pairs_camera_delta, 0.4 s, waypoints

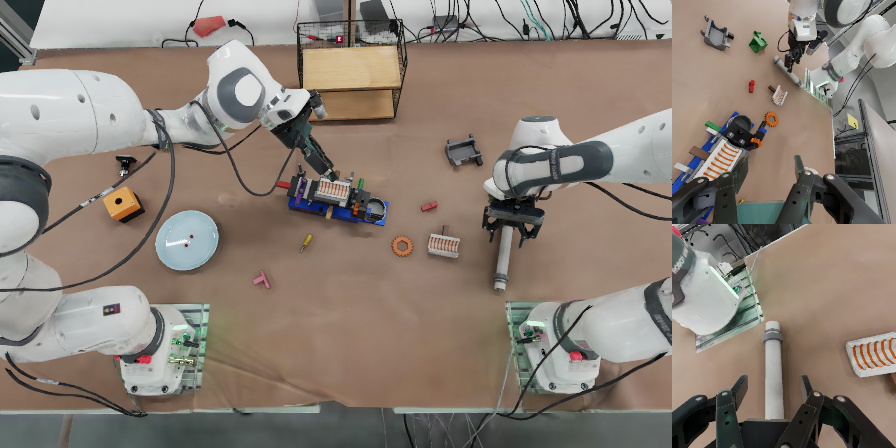R 463 50 1011, 5 80 59, -91 -22 36, 66. L -12 -125 888, 61 60 52, 18 53 -83, 56. Camera 1055, -2 -33 -94

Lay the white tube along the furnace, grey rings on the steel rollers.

R: position x=+11 y=+12 z=+11 rotation rx=+1.1 ry=-0.4 rz=-4.4 | L: position x=+0 y=+0 z=+0 grip=-1
